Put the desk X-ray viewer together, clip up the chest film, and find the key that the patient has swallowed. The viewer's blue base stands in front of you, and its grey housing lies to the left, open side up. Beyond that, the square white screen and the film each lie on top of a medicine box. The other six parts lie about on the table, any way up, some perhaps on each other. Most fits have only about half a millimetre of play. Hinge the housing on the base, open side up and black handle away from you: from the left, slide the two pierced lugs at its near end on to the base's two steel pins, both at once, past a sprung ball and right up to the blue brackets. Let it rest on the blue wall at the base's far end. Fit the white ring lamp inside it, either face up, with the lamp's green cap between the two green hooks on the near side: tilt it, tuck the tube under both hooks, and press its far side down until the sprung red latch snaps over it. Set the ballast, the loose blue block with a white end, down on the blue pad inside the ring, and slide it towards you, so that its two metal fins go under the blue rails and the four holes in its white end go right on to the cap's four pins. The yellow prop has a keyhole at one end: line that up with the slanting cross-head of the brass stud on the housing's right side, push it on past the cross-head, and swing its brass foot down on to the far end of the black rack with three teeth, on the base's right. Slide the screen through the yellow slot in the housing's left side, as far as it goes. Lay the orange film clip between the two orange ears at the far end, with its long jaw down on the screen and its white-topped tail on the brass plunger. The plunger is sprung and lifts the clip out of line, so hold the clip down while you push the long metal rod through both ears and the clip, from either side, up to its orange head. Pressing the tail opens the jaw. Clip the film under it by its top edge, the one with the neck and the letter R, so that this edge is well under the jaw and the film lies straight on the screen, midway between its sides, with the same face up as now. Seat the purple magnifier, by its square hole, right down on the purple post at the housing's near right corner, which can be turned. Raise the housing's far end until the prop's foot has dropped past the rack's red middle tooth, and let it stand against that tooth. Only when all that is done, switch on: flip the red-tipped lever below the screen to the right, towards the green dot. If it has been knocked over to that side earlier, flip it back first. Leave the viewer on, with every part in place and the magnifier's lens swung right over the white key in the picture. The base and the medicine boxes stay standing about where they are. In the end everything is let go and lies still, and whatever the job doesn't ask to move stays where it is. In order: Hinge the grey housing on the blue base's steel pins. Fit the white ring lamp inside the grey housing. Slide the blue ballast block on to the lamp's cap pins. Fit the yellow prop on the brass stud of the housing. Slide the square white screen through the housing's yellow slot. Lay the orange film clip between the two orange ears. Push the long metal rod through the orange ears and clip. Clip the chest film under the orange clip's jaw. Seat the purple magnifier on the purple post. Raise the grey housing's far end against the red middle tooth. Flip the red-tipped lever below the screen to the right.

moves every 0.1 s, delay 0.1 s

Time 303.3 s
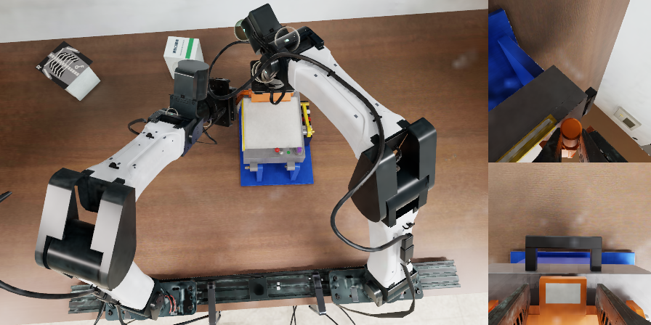C572 R515665354499592539600500502042 L497666349554558561497429570011

R500486496501500501500
R500471493503500501500
R500460491504500502500
R499449489505500503500 L500500500500500500514
R497443488506500503500 L501500501500500500513
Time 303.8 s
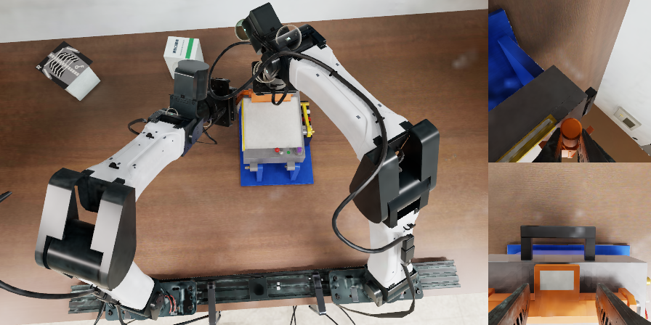C572 R516663352500593536600499502042 L497666349555558561497429570012

R496461492504500503500 L501500501500500500510
R496483497502500501500 L490504504500497502500
R498494498 L473498498501495504500
R498495498 L463491489502495505500
